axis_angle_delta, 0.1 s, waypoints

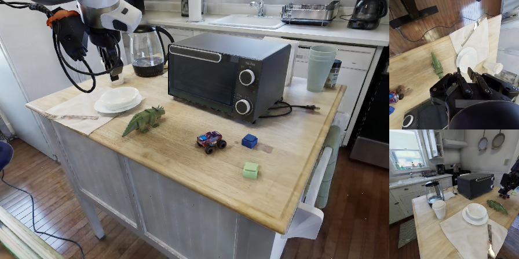R 455 2 179, 23 35 -91, 36 83 42, 30. Camera 19 -552 412, 70 46 -55, 52 -85 -4

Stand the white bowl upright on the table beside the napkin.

position: 4.1 1.9 -5.9; rotation: 0.46 0.50 -0.74 5.2; gripper: 3.0
